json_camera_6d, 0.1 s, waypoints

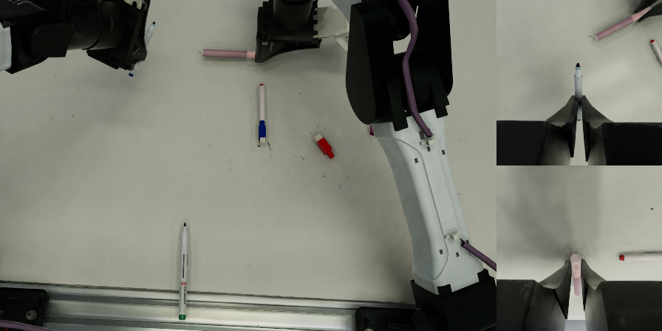R 29 -193 856, -2 44 90, -4 90 -44, 13. L -161 -172 736, 34 -26 90, 87 44 -20, 8. Camera 704, 1 -44 -90
{"right": {"position": [0.029, -0.193, 0.856], "rotation": [0.999, 0.049, -0.002, -0.045, 0.895, -0.444], "gripper": 0.013}, "left": {"position": [-0.161, -0.172, 0.736], "rotation": [0.344, -0.861, -0.376, 0.875, 0.439, -0.205], "gripper": 0.008}}

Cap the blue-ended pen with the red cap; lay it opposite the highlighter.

{"right": {"position": [0.030, -0.188, 0.851], "rotation": [0.998, 0.054, -0.022, -0.058, 0.888, -0.456], "gripper": 0.000}, "left": {"position": [-0.159, -0.182, 0.726], "rotation": [0.335, -0.840, -0.428, 0.866, 0.453, -0.211], "gripper": 0.000}}
